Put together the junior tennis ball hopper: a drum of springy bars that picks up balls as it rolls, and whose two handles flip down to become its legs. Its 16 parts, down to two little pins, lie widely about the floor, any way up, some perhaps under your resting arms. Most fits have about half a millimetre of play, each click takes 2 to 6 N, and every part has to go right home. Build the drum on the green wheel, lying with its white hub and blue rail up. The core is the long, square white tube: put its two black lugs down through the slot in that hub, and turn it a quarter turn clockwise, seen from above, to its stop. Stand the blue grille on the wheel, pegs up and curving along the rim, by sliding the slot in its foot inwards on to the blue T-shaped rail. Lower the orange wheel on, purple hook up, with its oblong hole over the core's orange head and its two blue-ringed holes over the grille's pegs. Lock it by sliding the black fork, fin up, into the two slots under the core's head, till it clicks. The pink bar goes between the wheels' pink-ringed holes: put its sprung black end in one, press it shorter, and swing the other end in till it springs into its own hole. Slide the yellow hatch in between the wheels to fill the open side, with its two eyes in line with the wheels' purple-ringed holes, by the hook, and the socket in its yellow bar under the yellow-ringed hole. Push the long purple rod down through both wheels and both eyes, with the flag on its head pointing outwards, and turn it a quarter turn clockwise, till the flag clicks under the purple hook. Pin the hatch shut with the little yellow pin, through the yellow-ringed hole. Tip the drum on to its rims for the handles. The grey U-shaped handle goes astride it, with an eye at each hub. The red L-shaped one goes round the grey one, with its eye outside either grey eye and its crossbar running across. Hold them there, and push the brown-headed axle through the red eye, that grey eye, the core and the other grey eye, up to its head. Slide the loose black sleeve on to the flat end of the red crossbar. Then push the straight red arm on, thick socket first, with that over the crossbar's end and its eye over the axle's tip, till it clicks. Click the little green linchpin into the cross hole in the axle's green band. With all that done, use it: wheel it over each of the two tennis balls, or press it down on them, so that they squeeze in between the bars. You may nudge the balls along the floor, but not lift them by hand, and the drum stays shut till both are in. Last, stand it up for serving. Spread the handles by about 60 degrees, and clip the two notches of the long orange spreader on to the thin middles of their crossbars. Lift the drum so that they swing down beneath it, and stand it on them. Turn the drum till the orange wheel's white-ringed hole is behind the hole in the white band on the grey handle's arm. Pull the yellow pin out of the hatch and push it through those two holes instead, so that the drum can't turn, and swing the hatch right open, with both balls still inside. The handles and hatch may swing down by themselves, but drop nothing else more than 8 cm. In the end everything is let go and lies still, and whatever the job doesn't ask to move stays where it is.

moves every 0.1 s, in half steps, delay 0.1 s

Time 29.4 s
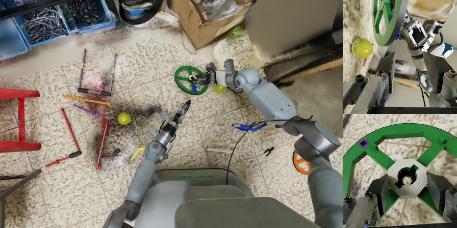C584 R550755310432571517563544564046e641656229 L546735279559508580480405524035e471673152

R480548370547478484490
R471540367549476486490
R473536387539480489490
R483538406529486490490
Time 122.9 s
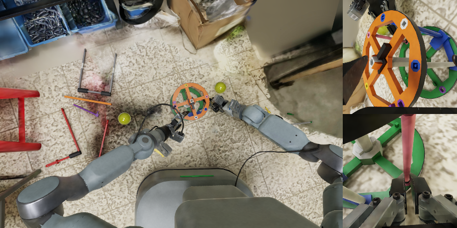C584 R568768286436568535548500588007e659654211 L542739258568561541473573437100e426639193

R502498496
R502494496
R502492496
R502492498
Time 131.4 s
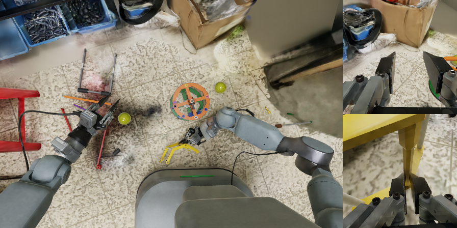C584 R537760222430555454439489579008e646661217 L469674275551535578586486451035e415573171

R607474539498526500493 L632488511479462462500
R602468548507534491493 L638494511470466470500
R600462552513540483493 L640498511460470477500
R598450548517540483493e595422421 L637502515459476485500
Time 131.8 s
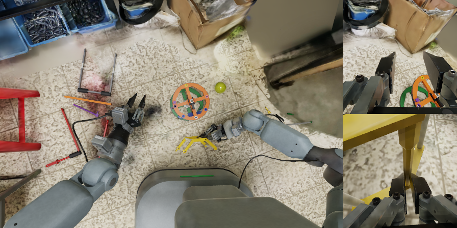C584 R562756232425560473459490591008e665650206 L492677278534544583590460484035e413586175

R594448548520538482493e581418420 L635514515458480493500
R599446544526532482493 L625532518456484500500
R599444542532524482493 L621542520455488504500
R597450540532524482493 L596562524461490511500
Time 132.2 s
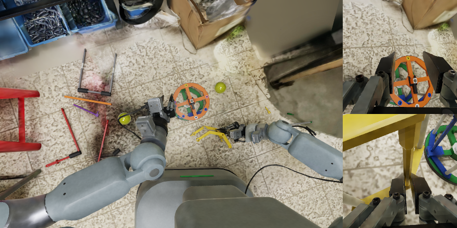C584 R588747244434574508484475596008e683630191 L520687279521575563590461517035e422625196

R593456540532526482493 L582576525467494513500e619626618
R573476540520536496493 L567600517468496518500e615592596
R553494540511546509493 L561612513468498522500
R537514539507550513493 L555620508468498524500
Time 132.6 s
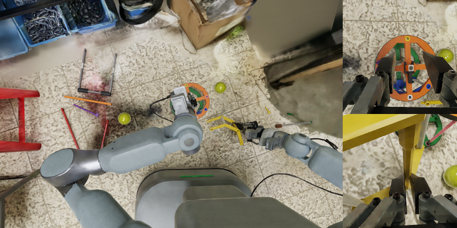C584 R603741252442574534504461592008e688618184 L534703282511588547593475526035e442647217

R531526539505550512493 L555618512470498524500
R497536532497550516493e482560478 L543612510472498520500e595508572
R476544526486548519493e474574480 L533600515478498518500
R458548527484550525493 L511570515489498511500
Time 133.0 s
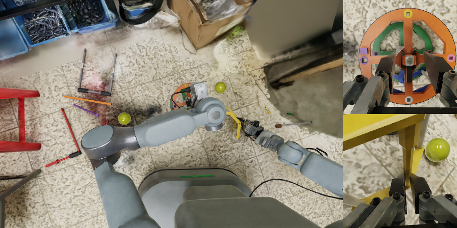C584 R606747259452569554541464583008e685626181 L545726284497596528595494529035e462653231

R457552531484552525493 L501542508496498504500
R452556526484552525493 L494526505e498476524
R454554528484552523493 L500520502e498470528
R454554526482550523493 L493506509
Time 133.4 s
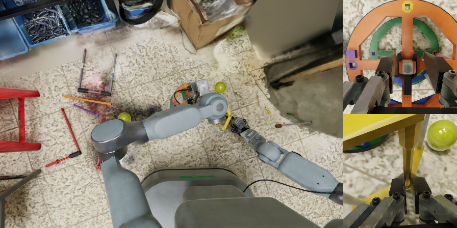C584 R597758265462568563576484563008e676643178 L547735285495597524595498530035e467653236

R456552529482550525493 L496502502
R476530520491530513493e451550480 Le499484514
R495508508500508502493e481518486 Le499484514
R508502503 L500498504
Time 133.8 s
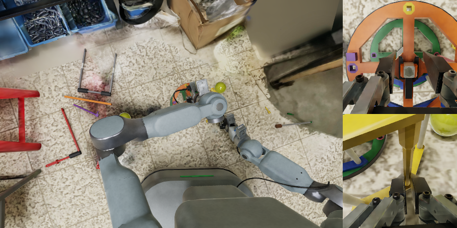C584 R589767269470570565591500542008e666656175 L546735286494597524595498530035e467650238

R502498504
R500498504
R500498504
hold
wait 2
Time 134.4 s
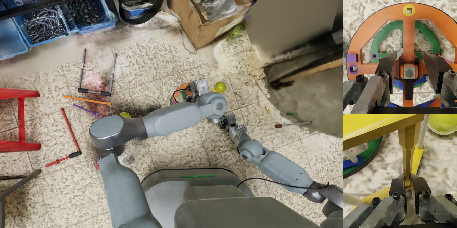C584 R590767269471570565591499542008e665656175 L546735286494597524595498531035e467649239

L500526506500500500494
L497552512500500500494
L491558509498500502495
L491550507e510500505
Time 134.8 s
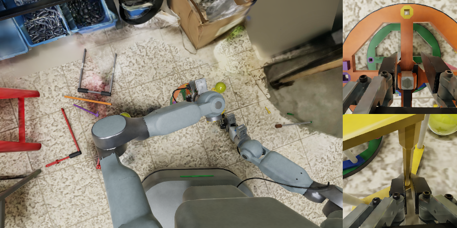C584 R590767269471570566591499542008e665656175 L546741288494597524595498530030e468650238

L496528506500500500471e505490510
L494510504502500500472
L498500504502500500483
L498500502500500500485
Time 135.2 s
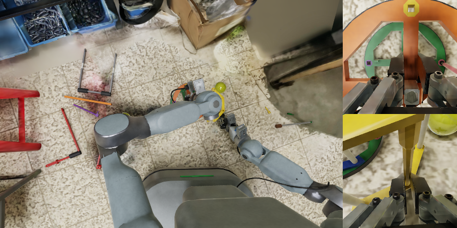C584 R590767269471570566591499542008e665656175 L546746288494597524595498530016e469649239

L498496502500500500485
L498494502500500500485
L504494502500516500490e495478516
L512496503500532500490e490472519
L512496503502538502490
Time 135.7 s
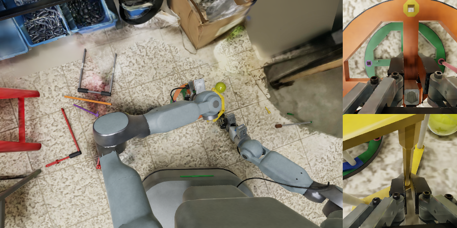C584 R590767269471570566591499542008e665656175 L547746288497597524597498523016e468647241

L514496501502536500490
L514496499500536500490
L512496499500538500490
L514496499502538500490
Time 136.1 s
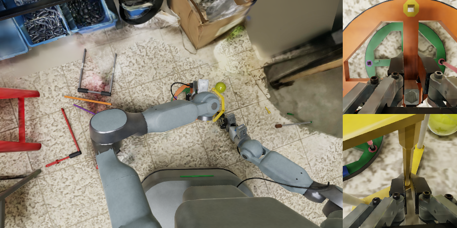C584 R590767269471570566591499542008e665656175 L550746288503597524600498495016e467643243

L512496499502536500490
L514496497500536500490
L512498497500536500490
L512496497502538500490
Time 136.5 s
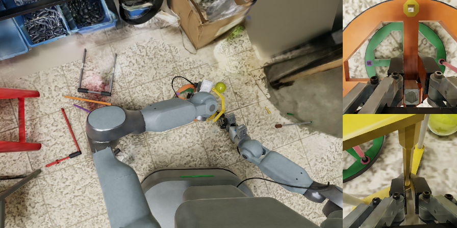C584 R590767269471570566591499542008e665656175 L553746287510597522595498468016e465639245

L510496495502536500490
L511498493500536500490
L511498493500538500490e509448533
L508496495500536500490e513440537
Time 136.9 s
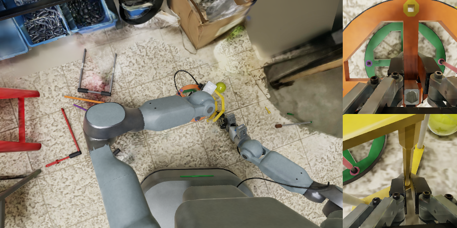C584 R590767269471570566591499542008e665656175 L556746284517597519582497443016e465634248

L506496498502538502490
L508498495502538502490
L509498491502536500490
L509496489502536500490e527442532
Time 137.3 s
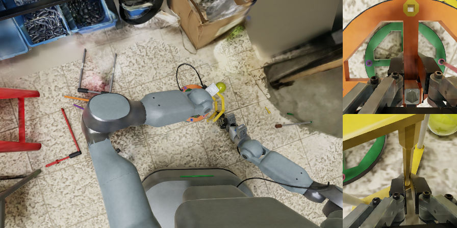C584 R590767269471570566591499542008e665656175 L558746282521597514563498422016e468625254

L507496489500536502490e537434537
L504496494502538502490
L502498496502536500490
L505498490502536500490e534454521
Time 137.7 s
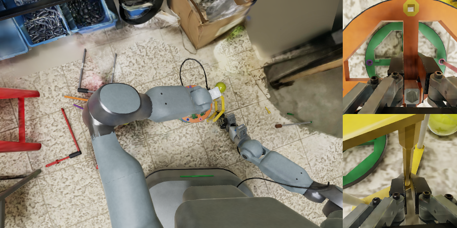C584 R590767269471570566591499542008e665656175 L560745279524597508539497408016e473615259

L507498491502538500490e540454521
L503496492502538500490
L500498494502536500490
L503498490500536502490
